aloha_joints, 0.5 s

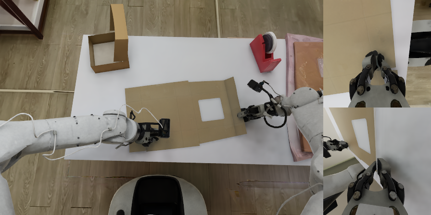R joints -8 -46 -30 -33 64 -37 77, 444 -348 27, -3 71 -70, 9 -70 -71, 2. L joints -4 -65 37 -93 20 -14 -16, 353 5 18, 0 -53 -85, -100 1 0, 0. Camera 231 -21 881, 28 0 -96, 0 -100 0
[-0.078, -1.135, 0.651, -1.629, 0.356, -0.246, -0.279, 0.00, -0.139, -0.796, -0.529, -0.574, 1.117, -0.651, 1.350, 0.02]

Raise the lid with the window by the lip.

[-0.086, -1.128, 0.651, -1.638, 0.355, -0.247, -0.280, 0.00, 0.010, -0.549, -0.627, -1.074, 0.874, -0.607, 1.134, 0.00]
